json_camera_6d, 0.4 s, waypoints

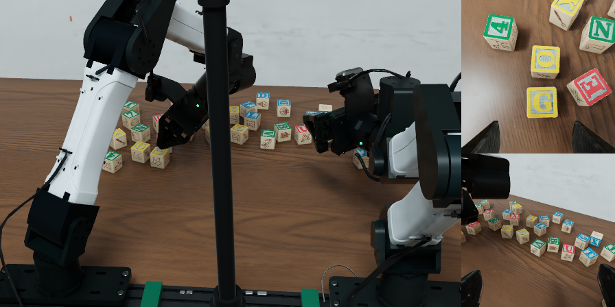R 171 -70 1028, -44 -33 83, 89 -32 34, 87. L -124 -32 1179, -57 56 60, 36 -48 80, 54. Camera 695, 0 -84 -55
{"right": {"position": [0.171, -0.070, 1.028], "rotation": [-0.151, -0.888, -0.435, 0.885, -0.318, 0.340], "gripper": 0.087}, "left": {"position": [-0.124, -0.032, 1.179], "rotation": [-0.738, -0.672, -0.070, 0.363, -0.481, 0.798], "gripper": 0.054}}

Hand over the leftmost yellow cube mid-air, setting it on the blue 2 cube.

{"right": {"position": [0.171, -0.070, 1.028], "rotation": [-0.151, -0.888, -0.435, 0.885, -0.318, 0.340], "gripper": 0.086}, "left": {"position": [-0.118, -0.029, 1.182], "rotation": [-0.651, -0.741, -0.164, 0.362, -0.493, 0.791], "gripper": 0.054}}
